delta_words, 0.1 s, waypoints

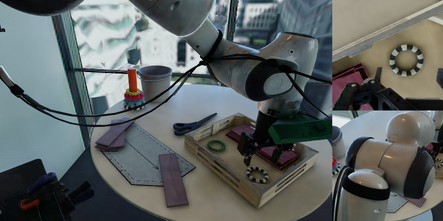R 266 409 443, -1 100 0, -99 -1 -15, 80. Camera 463, 0 47 88, 100 1 0

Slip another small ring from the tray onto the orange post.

R down 26 near 2 tipaway 0 close 1
